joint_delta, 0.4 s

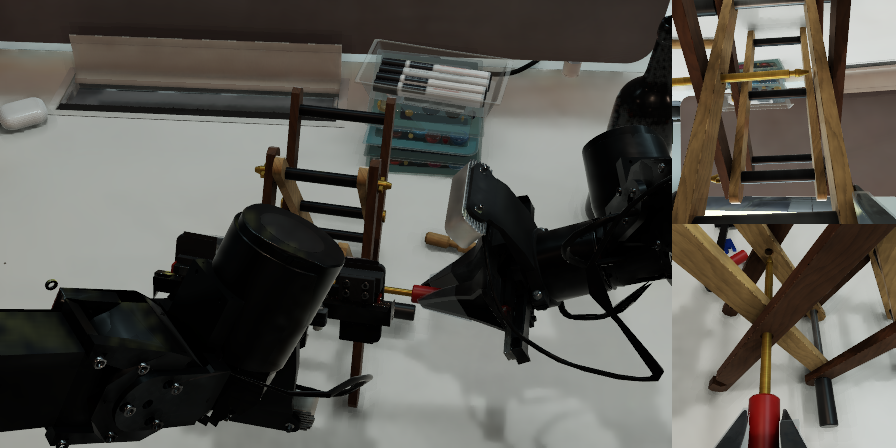R joints 6 119 88 -36 -56 -65, 435 -97 105, 10 85 -51, 99 -11 -1, 16. L joints -50 99 66 -1 -38 158, 397 16 174, 88 -9 -47, 10 99 0, 80. Camera -28 -56 625, 72 7 -69, 10 -100 0

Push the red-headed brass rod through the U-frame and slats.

R486509505477483474484 L500500500500500500458
